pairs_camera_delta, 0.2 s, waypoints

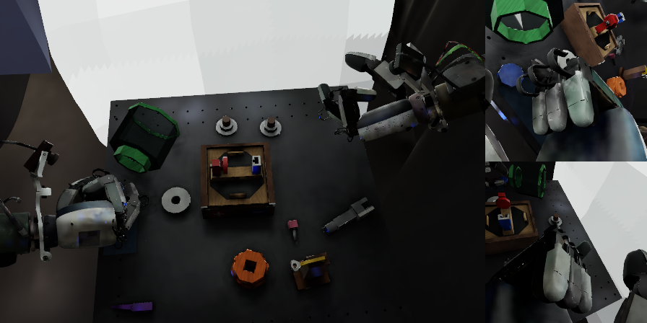R 159 -143 704, -33 -53 78, 65 -73 -22, 44, tips 39 106 68, 42 36 74, 23 74 2, 36 73 -13, 47 71 -29. L -227 44 738, 11 -23 97, 99 14 -8, 41, tips 34 -105 78, 32 -37 80, 25 -73 17, 41 -70 5, 56 -67 -8. Camera 690, 0 -50 -86

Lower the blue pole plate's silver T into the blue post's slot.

R: position x=+0 y=-1 z=+0 rotation rx=+0.0 ry=-0.1 rz=+0.0 grip=+5 thumb thumb_x=+0 thumb_y=-1 thumb_z=+0 index index_x=+0 index_y=+1 index_z=+0 | L: position x=+0 y=+6 z=+12 rotation rx=-0.2 ry=-0.2 rz=-0.1 grip=-7 thumb thumb_x=+0 thumb_y=+1 thumb_z=+0 index index_x=+0 index_y=-1 index_z=+0
